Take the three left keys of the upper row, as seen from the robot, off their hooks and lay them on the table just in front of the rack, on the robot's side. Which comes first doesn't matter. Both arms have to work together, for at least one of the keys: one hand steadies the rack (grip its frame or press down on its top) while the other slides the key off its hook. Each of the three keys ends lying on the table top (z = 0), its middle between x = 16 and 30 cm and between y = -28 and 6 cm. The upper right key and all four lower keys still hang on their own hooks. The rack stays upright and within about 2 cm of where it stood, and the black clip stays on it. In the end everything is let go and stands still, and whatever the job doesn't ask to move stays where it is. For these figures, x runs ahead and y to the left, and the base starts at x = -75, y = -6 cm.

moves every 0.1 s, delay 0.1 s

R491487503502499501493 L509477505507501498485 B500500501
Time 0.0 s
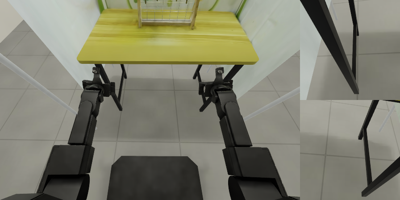C560 R582627354513552584598482496099e584603237 L437628354489555583599516503099e434603237

R483475506504499502493 L516454511514502497485
R474463510507498504488 L524438514518502496477
R470460513508498504492 L527437514518503495485
R474458515509498504488 L528435517517503495483
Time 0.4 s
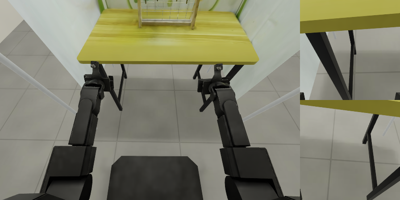C560 R576621355511550586599485497086e582604238 L442614357491542590599513504071e436604238

R476458515509498503493 L527434518515502496491
R477460516508498503489 L531434519513503496488
R476461518508498504493 L532435518512503497493
R478460520508498504489 L529435518513502498489
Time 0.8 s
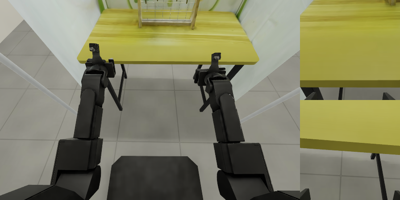C560 R566607360506542590599490498071e577604242 L451592364495526596600506504053e441604245

R480461521508498504493 L529436518513502498493
R484466519508499503489 L526446514510502498489
R486472516506499503493 L522454511509502499493
R486478514505499503500 L518460509508502499500
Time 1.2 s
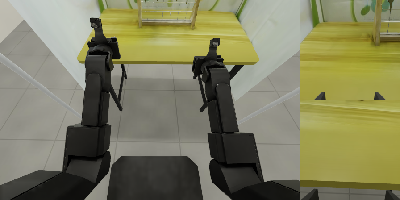C560 R560595367503534594600495499056e573604249 L460571370497513599600503503039e447602255

R491483511504499502500 L514470507506501499500
R492485510503499502493 L513472506505501499492e498493518
R494487509503499501493 L513475505504501500492e496492516
R492487509503499501500e502496511 L513475505505503501500
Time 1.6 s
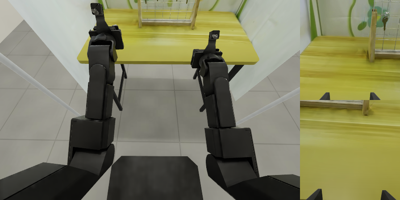C560 R557589370502530596600497499049e571603253 L465562373497508600600500503031e450600261

R493490508 L507478504505501500500
R495493507501499500500 L506484503503501500500
R500494506 L507485503503501500500
R500495506501500501500 L506485503503501501500e493494510
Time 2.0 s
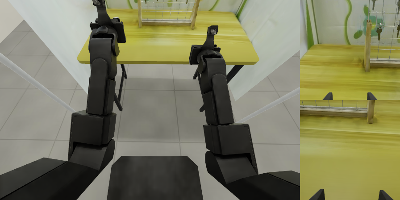C560 R554586372500527596600498500047e570602256 L467557374498504600600500502028e450599265

R499494506 L507487503e492494510
R499495506 L508487503502502501500
R498494506501500501500e505497507 L502489503
R497495505e506497506 L502492502502501500500
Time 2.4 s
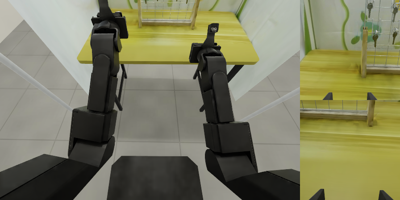C560 R554584373500526596600500500047e570602257 L470553375498502600600499502028e450597268

R498498503 L502494501
R505499503 L502496501e493497504
R506499503 L502496501e493497504
R506499503 L501496501
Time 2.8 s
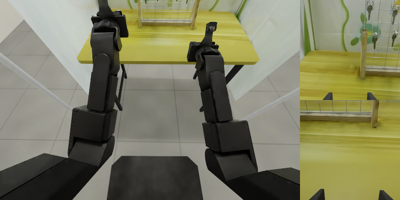C560 R551583374499526597600501501047e571601258 L470552375499501600600498501028e449597268

R506499503 L499496501
R504499502 L500497501
R502499501
hold
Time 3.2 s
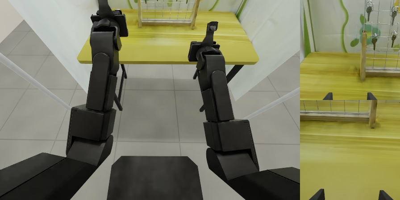C560 R552583374500526597600500500047e572601259 L470551375499501600600499501028e448597269

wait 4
B505500499
B510500499
B515500498
B518500498
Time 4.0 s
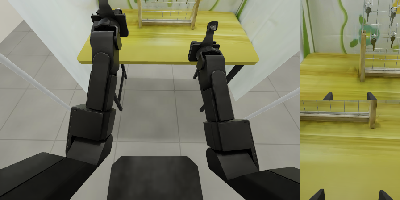C560 R552583375500526597600500500047e572601259 L470551376499500600600499501028e448597270

B520500498
B520500498
B520500498
B520500498
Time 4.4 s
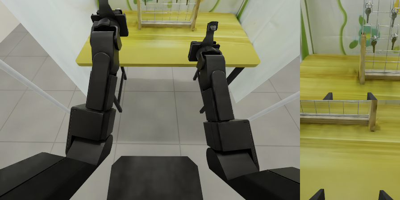C560 R550587371501526597600500499047e568604255 L468554373501500600600499499028e444600267

B520500498
B520500498
B520499498
B520499498
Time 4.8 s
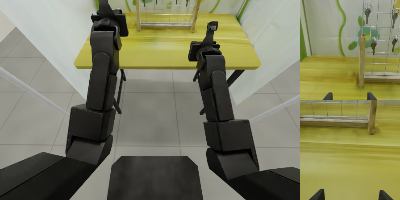C560 R550585371501526597600500499047e568602255 L468552373500500600600499500028e445598267

B520499498
B520499498
B520499498
B520499498
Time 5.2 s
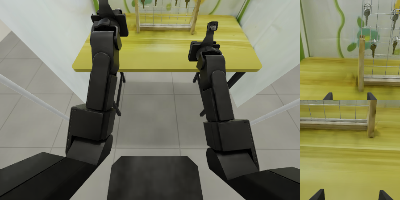C560 R550586371501526597600500499047e567603256 L467554374501500600600499499028e443599268

B519499497
B519499497
B519499498
B520499498
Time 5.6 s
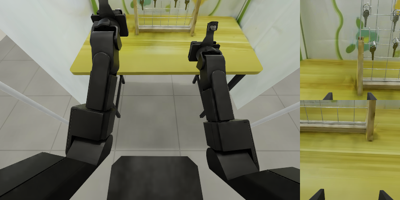C560 R550585372500526597600500500047e568603256 L468553374500500600600499500028e445598267

B520499498
B520499498
B520499498
B520499497
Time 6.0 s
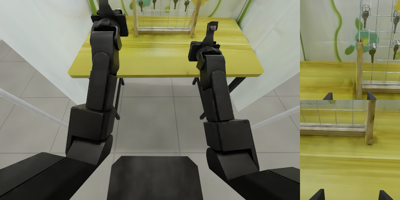C560 R554589370502526597600500498047e571606254 L472556373501500600600499499028e447602267

B520499498
B520499498
B520498498
B520498498
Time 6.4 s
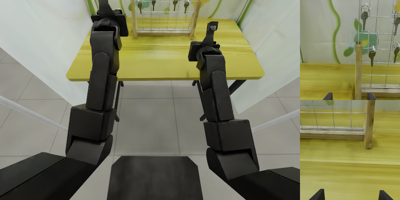C561 R551587370501526597600500499047e569605254 L469555373501500600600499499028e445600266

B520498497
B520499497
B520499498
B520499498
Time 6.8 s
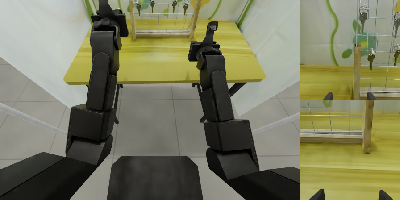C560 R551582371501526597600500499047e569600255 L469550374501500600600499499028e445595267

B520499498
B520499498
B520499498
B520499498
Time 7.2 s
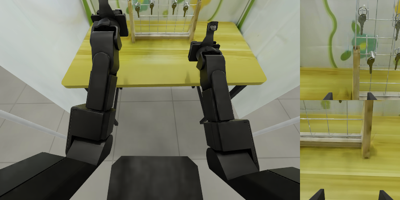C560 R553585373501526597600500499047e571602257 L471552375501500600600499499028e447598268

B520499498
B520499497
B520499498
B520499498
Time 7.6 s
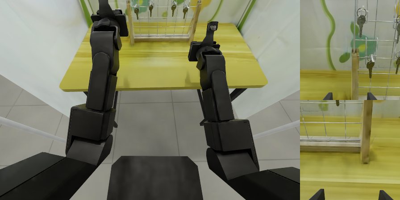C560 R552584370500526597600500500047e570602254 L470552372500500600600499500028e447598265

B519498498
B519498497
B519498497
B520499498
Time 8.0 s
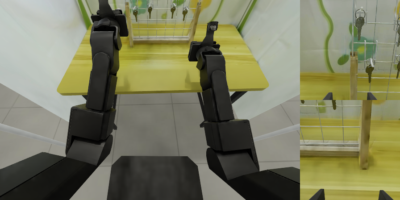C560 R548584371501526597600500499047e565602256 L466552374501500600600499499028e442598268

B520499498
B520499498
B520499498
B520499498
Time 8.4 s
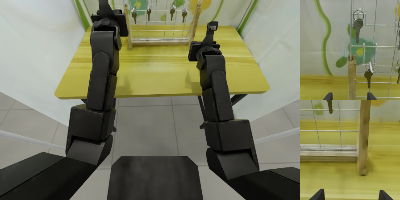C560 R551588371500526597600500500047e570606255 L469556373500500600600499500028e446602266

B520499497
B520499498
B520499498
B520499498
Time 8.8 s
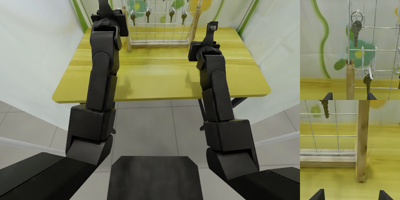C560 R550585372500526597600500500047e569602256 L467552373499500600600499501028e445598266

B520499498
B520499497
B520499497
B520498498
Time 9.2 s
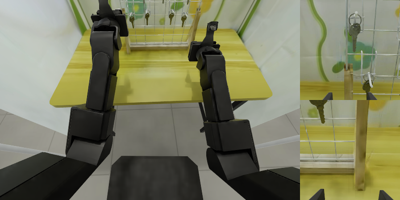C561 R550587367501526597600500499047e568604252 L468555370501500600600499499028e444600264

B520498498
B520498498
B520499498
B515499498
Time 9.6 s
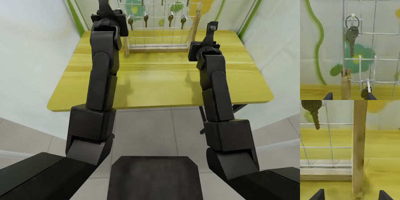C560 R550586372500526597600500500047e568604256 L468554374500500600600499500028e444599268

B510499499
B505499499
hold
hold
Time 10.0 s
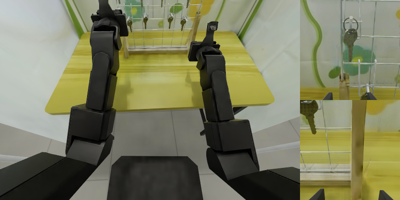C560 R549586371500526597600500500047e568603256 L467553373499500600600499501028e444598266

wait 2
R502503515 L499499513500495500505
R504506529501499500500 L499499527500489501505
R504506526 L504499525499492501500
R508507524499501499493 L511501525499494499506
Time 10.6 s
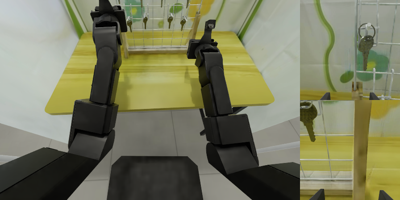C560 R548586378498524597600500502047e568601260 L464552378489500599599500511033e446596271

R507511524498501499493 L504503526499491500506e510484524
R506510523 L506502525498493500500e506483524
R505505520 L508500521499498502496
R504506516 L503504517
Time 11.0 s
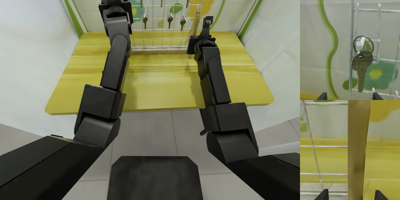C560 R550588386499525597600499501040e568598267 L465552387480500598598500520037e451591279

R503508515 L502505515499499500500
R502504510 L503502510
R502503508500500501493 L503502508499500499493e495492509
R501503507500500501493 L501502508499500499493e492491509
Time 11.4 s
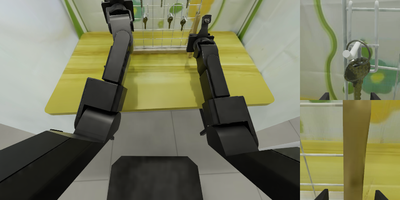C560 R550590391499525597600499501038e568596271 L465553392478500598598500522032e451588283

R502504508 L503499508
R501501509 L497500508
R500501509 L498502508
R500502508 L498501508
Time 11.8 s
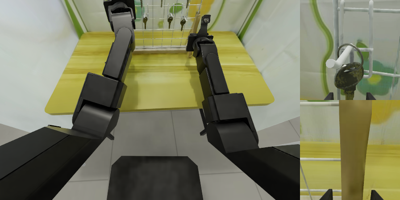C560 R551591394499525597600499501033e568594273 L466553395479500598598500521027e450586285

R499502505 L498500505e492493506
R499501503 L498501502e492495504
L498499501
R499499501
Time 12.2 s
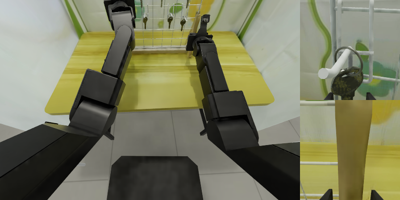C560 R551592395499526597600499501033e568594275 L466553397479501598598500521027e448584287

R499498501
R499499501
hold
hold
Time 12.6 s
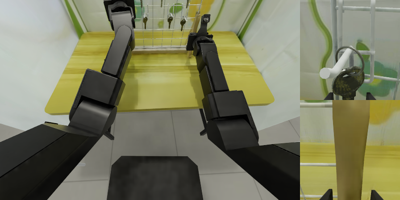C560 R551591396499525597600499501033e568593275 L466553397479501598598500521027e448584287

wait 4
R499499500500500500495 L500500500500500500495
R499499500500500500495 L500500500500500500495
R499499500500500500490 L500500500500500500490
R499499500500500500490 L500500500500500500490
R499499500500500500490 L500499500500500500490
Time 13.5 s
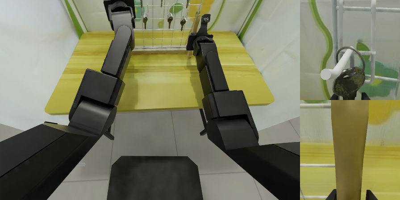C560 R551591396499525597600499501022e568593275 L466553397479501598598500521016e448584287

R500499500500500500490 L500500500500500500493
R501499500500500500491 L500500500500500500494
R501499500500500500495 L500500500500500500495
R501499500500500500495 L500500500500500500495
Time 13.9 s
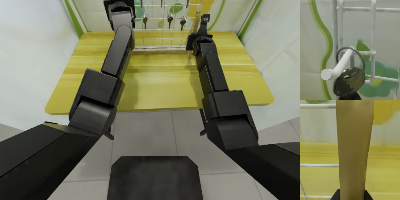C560 R551591396499525597600499501018e568593275 L466553397479501598598500521006e448584287

R501499500500500500495 L500500500500500500495
R501499500500500500505 L500498494500500500505
L500495488
L500494481
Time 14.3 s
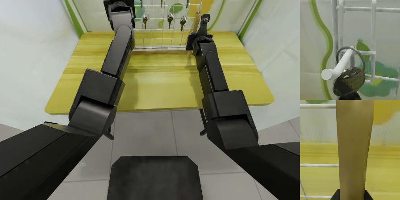C560 R551591396499525597600499502018e568593275 L466553396479501598598500521006e448584287

L501496476
L502497474
L501493474
L503493469500501498500e490509488
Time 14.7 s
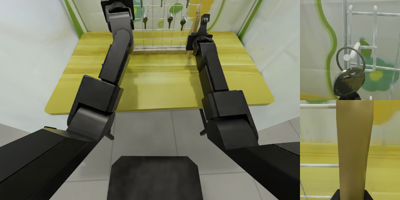C560 R551591396499526597600499502018e568593275 L466551389478502598598501522006e446587283

L505498464497501497500e490511485
L512513466492504496500
L515521469490504493500
L513520477491504494500
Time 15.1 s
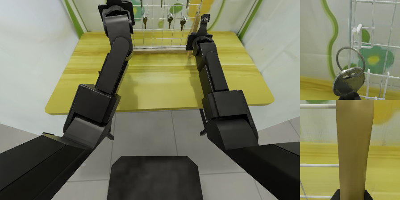C560 R551591396499526597600499502018e568593275 L467553378480512597598498520006e443590279

L515522478490504493500
L516525477488504492500
L517522479490504493500
L518525482490505492500
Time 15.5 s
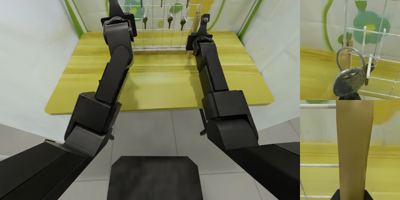C560 R551591396499526597600499502018e568593275 L470563371484529595598495518006e444593275

L519529484488506490500e503506490
L515526486489504492500e501505492
L514526489489506494500
L514532491486507491500
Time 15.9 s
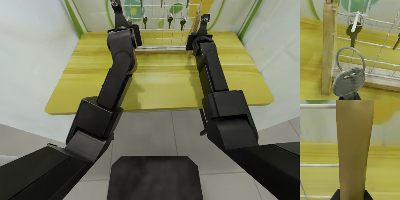C560 R551591396499526597600499502018e568593275 L476573367495544589598487512006e445595272

Re505498501 L507525493490504494500
Re505498501 L505528496490503494500
L509536497486505492500
L505533498488504494500
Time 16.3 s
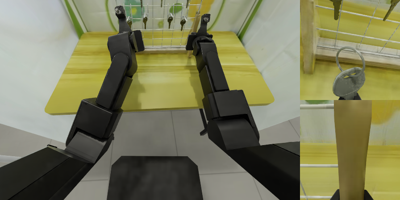C560 R551591396499526597600501501018e569593275 L481582366507556582598480506006e445596271

L504533499488504494500e497501497
L509538498486505492500
L503532500489503496500
L502531501489503495500
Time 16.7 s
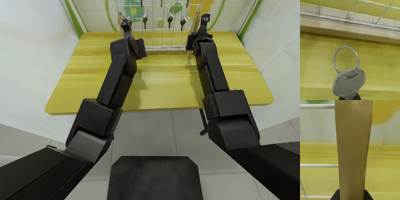C560 R550591396499526597600500502018e569593275 L485594366518568571596472502006e444596271

L505530501488504493500
L503528502489503495500
L501514502494501497500
L503510502495501496500e497496505
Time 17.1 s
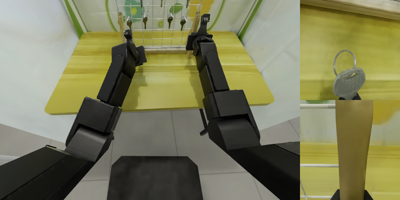C560 R551591396499526597600500502018e569593275 L486605366526576560594467501006e444596271

L505511501494502495500e496496505
L500512503495502499500
L501511501496502498500
L503509500496501498500
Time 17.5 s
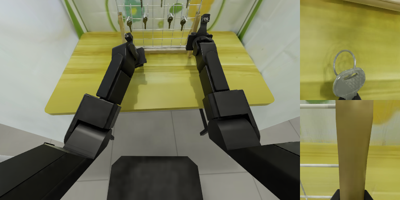C560 R551591396499526597600500502018e569593275 L488609366531578554593463501006e443594273

L502507500496501498500
L503506501497501497500
L503506501497501497500
L502506501497501497500
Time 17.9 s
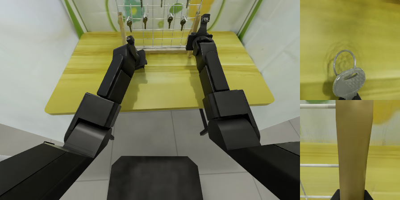C560 R551591396499526597600500502018e569593275 L489613366533580549592461501006e443594274

L502502502
hold
L501498500e498498502
L502497500e498498502
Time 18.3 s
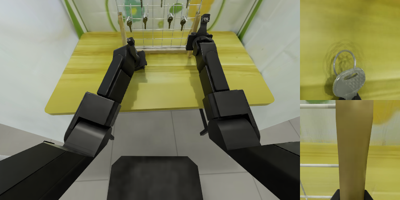C560 R551591396499526597600500502018e569593275 L489615366535581547592460501006e443594274

L500497501
L501497500
L502498500
hold
L501499500500500500524
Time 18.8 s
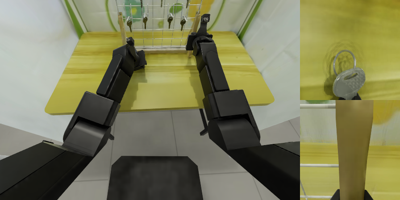C560 R551591396499526597600500502018e569593275 L489614367535581547591459501006e443593274

L501499500500500500524
L501499500500500500515
hold
L499502499
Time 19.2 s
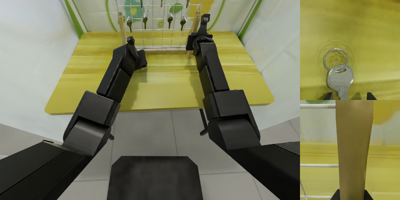C560 R551591396499526597600500502018e569593275 L489614367535581548591459501028e443593275

hold
hold
L500484495506496503500
L499466492512492506500
L506455490517494507500
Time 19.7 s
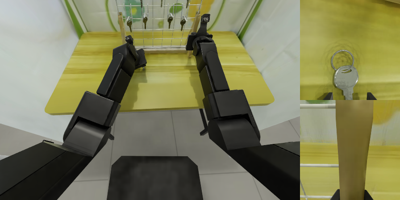C560 R551591396499526597600500502018e569593275 L487610367529580553593463505028e443594274

L510457491517495506500
L510464494516495506500
L513468496516496506500
L515471497515496506500
